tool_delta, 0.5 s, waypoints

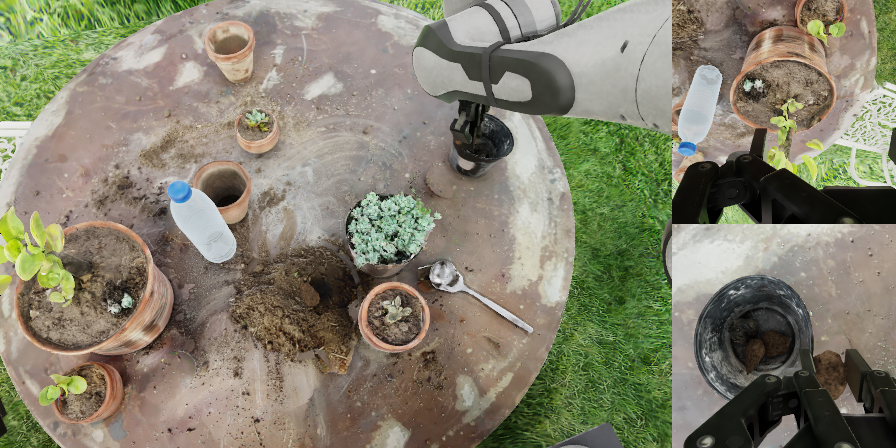R 253 700 496, 22 96 -16, -53 -2 -85, 31. L -354 452 5, -16 88 45, -93 2 -36, 89. Camera 841, 0 91 42, 100 0 0

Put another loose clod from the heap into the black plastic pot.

R523456509502506500470
